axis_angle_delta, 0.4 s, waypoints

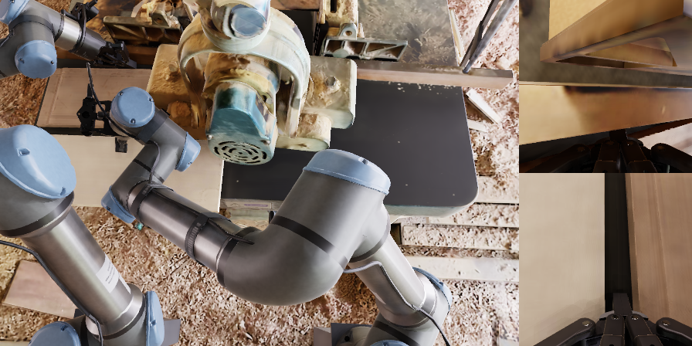R 524 321 18, 24 47 -85, 96 0 27, 0. L 737 326 20, 16 -54 -83, 0 -84 55, 0. Camera 103 -94 878, 35 4 -94, 5 -100 -3

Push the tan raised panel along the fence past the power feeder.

right position: -0.1 -1.7 0.3; rotation: -0.96 -0.23 -0.15 1.9
left position: 0.0 -1.7 0.1; rotation: -0.09 -0.93 0.35 0.2
